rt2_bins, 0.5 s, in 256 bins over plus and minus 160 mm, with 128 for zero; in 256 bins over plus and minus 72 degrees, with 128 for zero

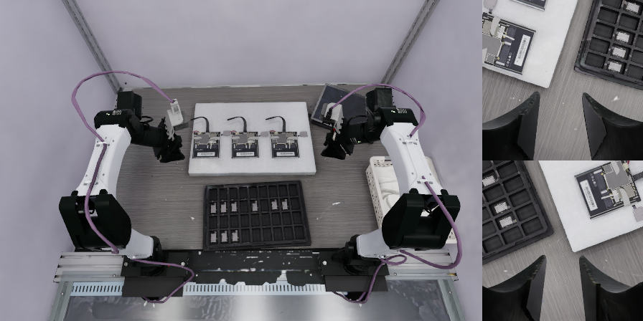R 302 -221 210, 26 71 -65, 93 -35 -1, 33. L 300 216 211, 23 -72 -66, -94 -34 4, 44. Camera -168 15 963, 50 2 -87, 0 -100 -2

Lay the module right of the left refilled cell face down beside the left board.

0 128 128 128 128 128 128 163 128 128 127 128 128 128 130
